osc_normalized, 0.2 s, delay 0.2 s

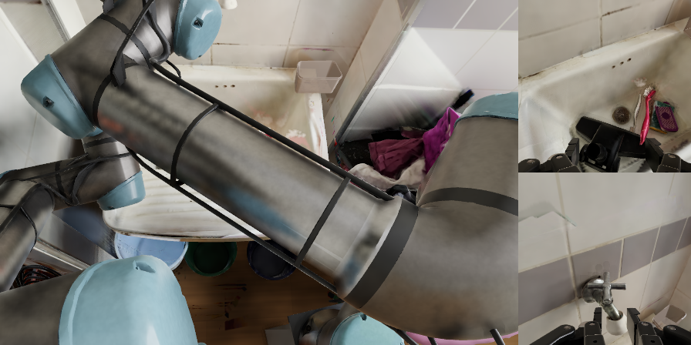R 665 -77 400, 60 -55 -58, -68 -73 0, 30. L 561 47 119, 44 -32 -84, -60 -80 0, 71. Camera 83 7 862, 37 -18 -91, -22 -97 10

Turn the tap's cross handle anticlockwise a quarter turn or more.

[0.004, -0.007, -0.008, 0.000, 0.000, 0.000, 0.31, 0.000, 0.000, 0.000, 0.000, 0.000, 0.000, -0.63]
